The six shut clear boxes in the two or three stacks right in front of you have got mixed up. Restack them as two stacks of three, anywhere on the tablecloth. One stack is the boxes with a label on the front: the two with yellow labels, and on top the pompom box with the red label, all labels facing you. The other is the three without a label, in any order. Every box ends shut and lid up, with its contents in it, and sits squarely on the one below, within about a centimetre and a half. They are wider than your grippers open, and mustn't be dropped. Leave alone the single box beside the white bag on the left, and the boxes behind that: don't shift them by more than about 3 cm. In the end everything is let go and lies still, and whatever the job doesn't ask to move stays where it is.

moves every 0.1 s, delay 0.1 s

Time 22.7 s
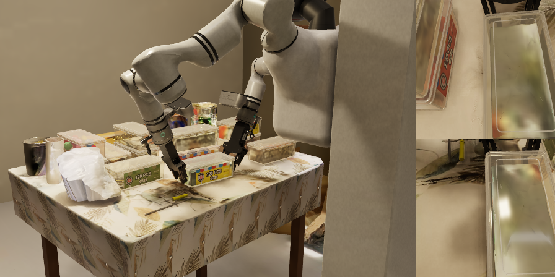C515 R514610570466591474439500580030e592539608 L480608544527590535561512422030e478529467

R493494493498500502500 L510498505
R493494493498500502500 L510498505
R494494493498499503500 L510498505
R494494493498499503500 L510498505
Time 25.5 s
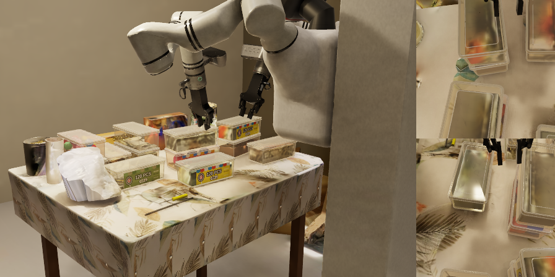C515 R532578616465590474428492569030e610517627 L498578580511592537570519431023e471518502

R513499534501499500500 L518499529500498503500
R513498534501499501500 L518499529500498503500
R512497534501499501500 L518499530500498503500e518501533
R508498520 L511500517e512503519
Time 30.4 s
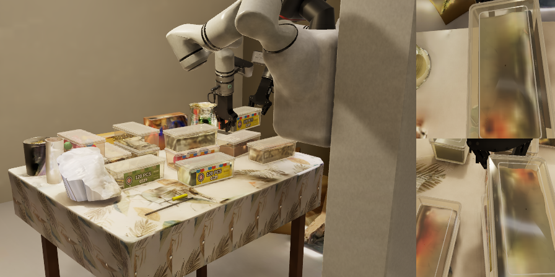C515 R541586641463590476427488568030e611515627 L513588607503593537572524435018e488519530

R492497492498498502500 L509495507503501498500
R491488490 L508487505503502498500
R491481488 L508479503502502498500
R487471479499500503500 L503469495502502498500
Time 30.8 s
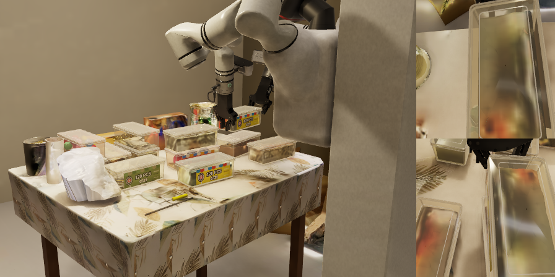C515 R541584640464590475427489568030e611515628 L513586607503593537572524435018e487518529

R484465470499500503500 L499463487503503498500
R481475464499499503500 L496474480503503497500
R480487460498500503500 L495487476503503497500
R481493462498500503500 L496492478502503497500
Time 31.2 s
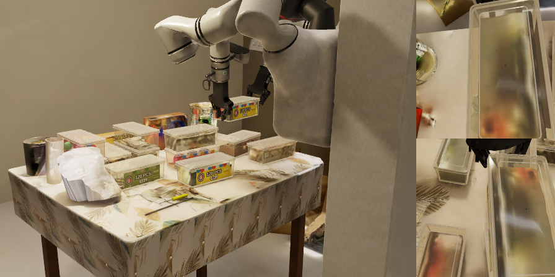C515 R537574631463590477429489570030e613513628 L509577598503593537570525433018e481515524

R480495462498500503500 L495493478502503497500
R479496460499500503500 L494494476502503498500
R478497457499500504500 L494496473502503498500
R483496472498499504500 L500496487502503497500e494507482
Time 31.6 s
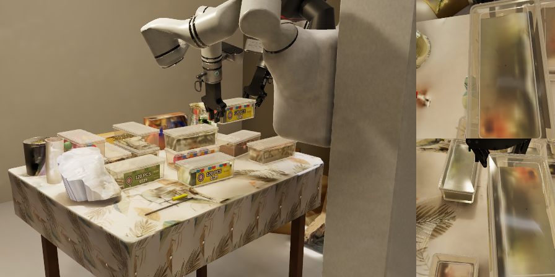C515 R533574618463590479432489572030e612516627 L503576586504593537568525431018e474516514

R483495471498499504500 L499496486502503497500e495507481
R481496463498500503500 L497496479502503497500
R477495456498499503500 L493498472501503497500
R482494471498499503500 L498496486502502498500
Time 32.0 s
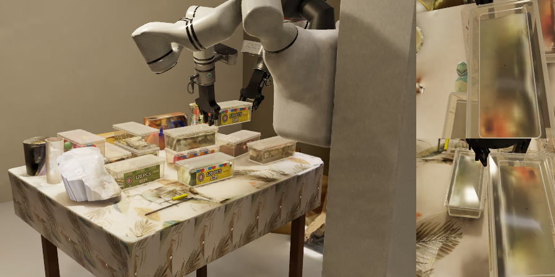C515 R528575606462590479434489574030e609518626 L498576575506593537566524429018e471518502

R482494471499499504500 L499496486502502498500
R481496463499501503500 L497495479503503498500
R478494456498499504500 L493497472502503497500
R483494471498499504500 L499497486502502497500
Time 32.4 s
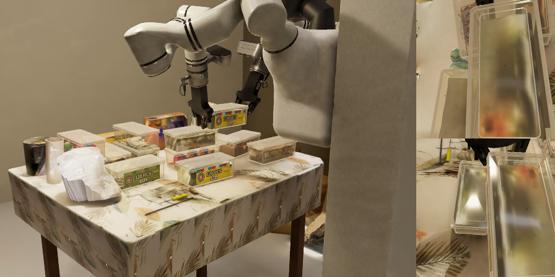C515 R525575597462590481436489576030e604519625 L494576566506593537564525427018e469518492

R484496471499499504500 L500498486502502497500
R482499464499501503500 L497499480502504497500
R479498457498499503500e470513487 L495502472501503497500
R484497472498498503500e481510490 L501500486502502497500
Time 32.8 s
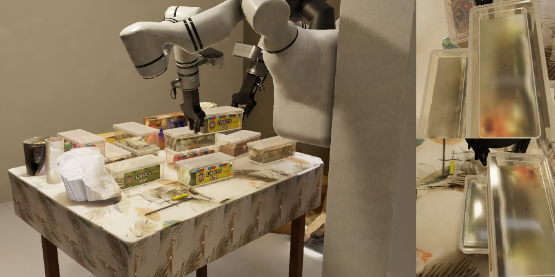C515 R520575585460590482438488577030e596522623 L488577555507593537562525425018e469518478

R486504472498499503500 L502506487502502497500
R484512468499501503500 L500512484503503497500
R482512462498500504500 L497517477501502497500e516511468
R485504473498499504500 L501509488501501497500e511508482
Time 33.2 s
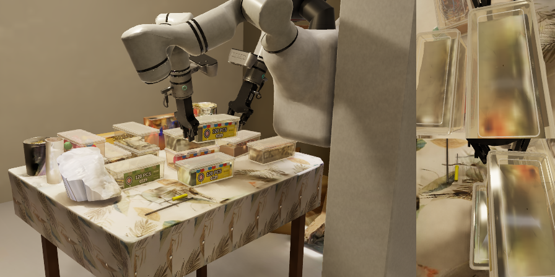C515 R517580577460590483439488578030e590526619 L485581548509593537560525424018e472519468

R488507481498499503500 L504512495501500497500
R489512484498499503500 L505515498502501498500
R490513483497499503500 L506516497502501497500
R490510485498500503500 L506512499502501497500
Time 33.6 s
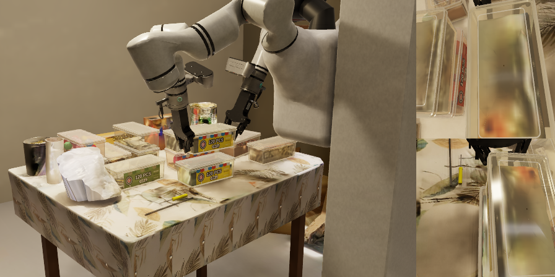C515 R515586573460590483439488578030e588530615 L483587543509593536559524423018e476522462

R491506486498500503500 L507509500502501497500
R492501488498499503500 L508505502502501498500
R492501490498499502500 L509504504
R492502492498499502500 L509504505502501498500
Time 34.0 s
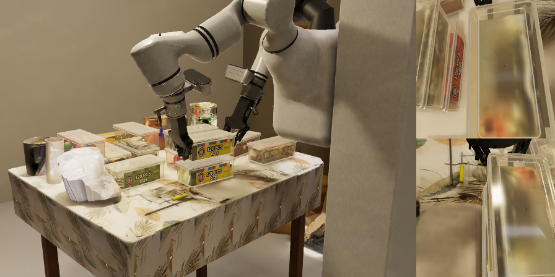C515 R514590571460590483440488579030e589533613 L482592542509593536560524424018e478524460

R493502492498499503500 L509505505502501497500
R493501491498499503500 L509505505502501497500
R493502491498499503500 L509505505501501497500
R492501491498499503500 L509504505
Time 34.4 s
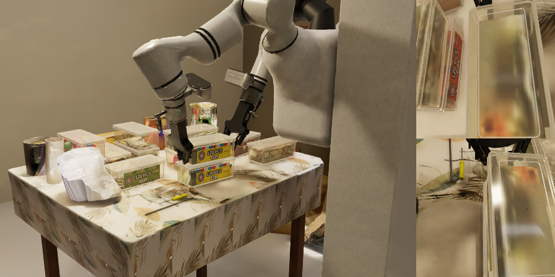C515 R514593570459590483440488579030e589534612 L482595541509593536560524424018e480525459

R493499492498499502500 L510501506502502498500
R494497492498499502500 L510499506502501498500
R494496492498499503500 L510498505502501497500
R494496492498499503500 L510498505502502497500
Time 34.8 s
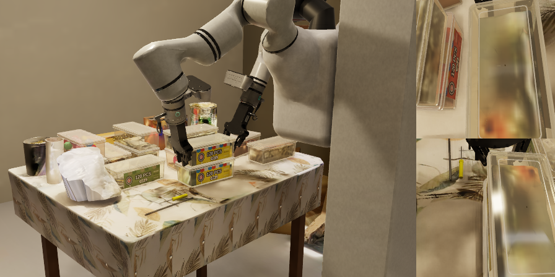C515 R514594571460590483440488579030e590535612 L482596542509593536560524423018e480526460

R494496492498499502500 L510498505502501497500
R494495492499499502500 L510498505502501497500
R494495492499499503500 L510498505502501497500
R493495492498498503500 L510498505
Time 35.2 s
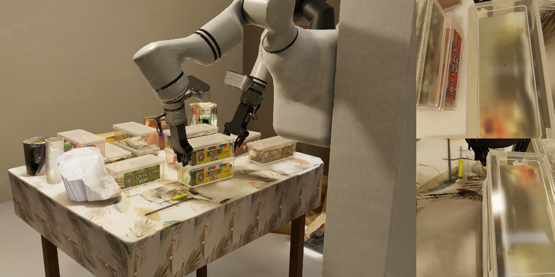C515 R514594571459590483440488579030e590535612 L482596542509593537559525423018e480526459

R493495491498499502500 L510497505
R497496494 L506498502501501498500
R500497497499499501500 L503498500500500499500
R503498500500499500500 L499499497
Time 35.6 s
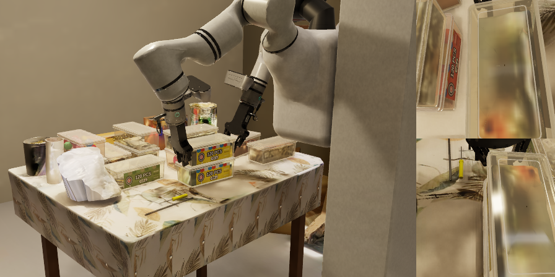C515 R514594570460590483440488579030e590535612 L482596542510593537559524423018e480526459

R505499503 L494500495499500501500
R506491505 L491489494
R506483506 L492479494
R502470507 L493467501
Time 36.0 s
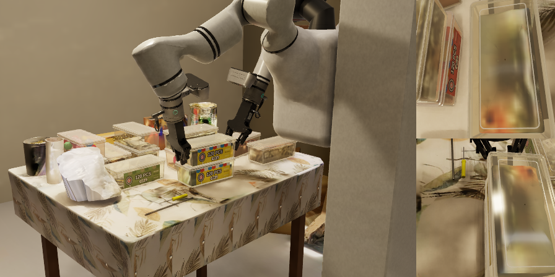C515 R517590572459590482440488579030e591532614 L480591540509593536560524423018e478522459

R500461509 L494460505500501500500
R496471518500501499500 L491469519502503499500
R494486526499502498500 L488483528502504498500
R493492529498503498500 L489488531502503498500
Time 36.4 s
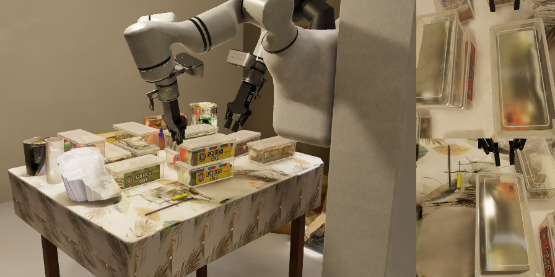C515 R516579577460590482440490580030e589527618 L477580545511592537558524422018e473517463

R492495528498502498500 L492492533502504497506
R492498529498502498500 L491496534502504497506
R491500529498503498500 L490497535502503497500
R494500518498502499500e500500500 L496498522501503498500
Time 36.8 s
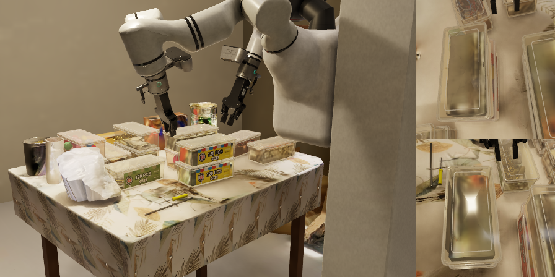C515 R513578589462591480443494582030e590523621 L472578558516591539556524421023e469516475

R495499516498502499500e499500499 L497498520501502498500
R495502516 L494500522501502497500e500503524
R494501517499502499500 L494498523502502498500e500503524
R495499514 L497498519502502498500
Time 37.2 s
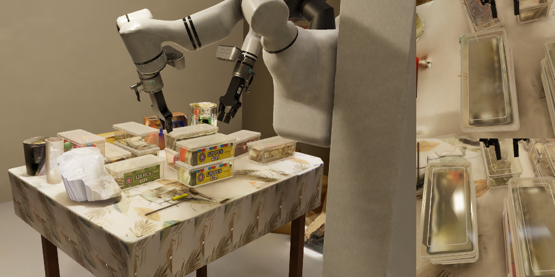C515 R511578597464591479445497584030e590522621 L469577568520589540554524419023e468516486

R496499512499501500500 L497499515
R497500507 L499499509
R497500506 L500499508501502499505
R497499506499500500500 L498500507500502499505
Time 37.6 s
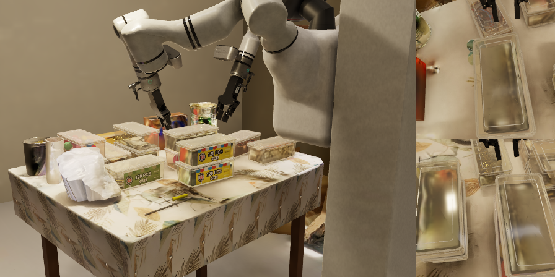C515 R510578601464591479446498584030e589521622 L468577572522589541553525419024e468516490

R497499506 L499499508
R497499506 L500499507
R497500505500501500500 L500499507501501499500
R497500506 L499500507
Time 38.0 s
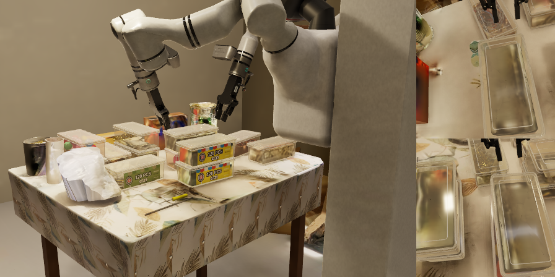C515 R509578603464591478447499584030e589520622 L467577575523588541552524418027e468515494

R497500504 L499499506
R498499502 L500499503
hold
hold
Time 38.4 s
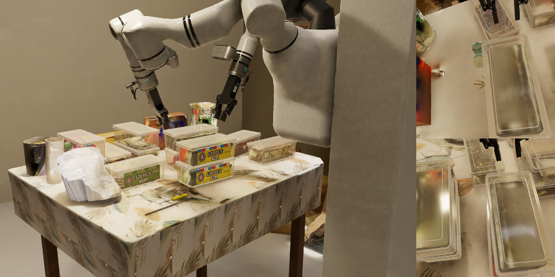C515 R509578604464591478447499585030e588519622 L466577576524588541552524418027e468515495

hold
R494500502499497500500 L500500498500497499500
R490501504499493500500 L498501495500494499500
R491514502500495500500 L497516495500495500500
R495526499 L496530496500497501500
R498532497 L502535498
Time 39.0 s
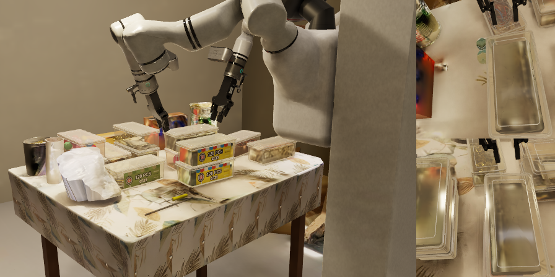C515 R506581606465591476442499581030e585519621 L466581575521588543557525421027e469517493

R497532496 L504533501
R494524492 L507524504
R492517490498499501500 L510516505501500498500
R488506490498499502500 L512506507502501497500
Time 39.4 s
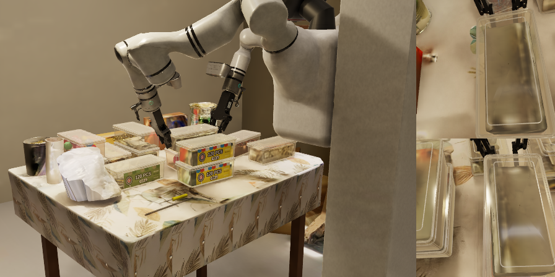C515 R503593604465590475441499581030e584524618 L468593577522587543557525422027e472523493

R488500489498500502500 L512500506501500497500
R491490491 L509490506
R492482491 L509483505
R492475492498499503500 L508476506502502499500
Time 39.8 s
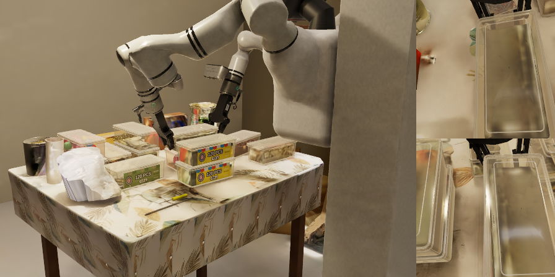C515 R502592604465590475442500581030e583524617 L469592576522588543558523422027e472523493

R492473492498499503500 L509473506502502498500
R493482493 L509481507502502498500
R492490493 L509490506502502498500
R493495492 L510494505502502498500
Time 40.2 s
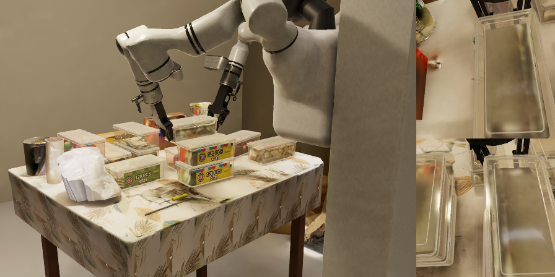C515 R502586604465590475442500581030e582521618 L468586577521588543558524422027e470521493

R493495492 L510495505502501498500
R493495492 L510495506502501498500
R492494492 L509495506502502498500
R492494492 L509495506502502498500
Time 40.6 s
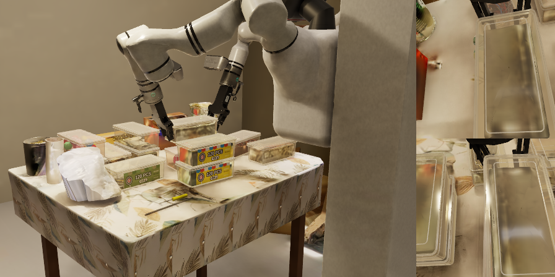C515 R502586604465590475442500581030e582521618 L469586577521588543558524422027e470521493

R493495492 L510495506502501497500
R493495492 L510495506502501497500
R493495492 L510495506502501498500
R500491494 L517491507502501498500
R507487496 L524488509502502498500
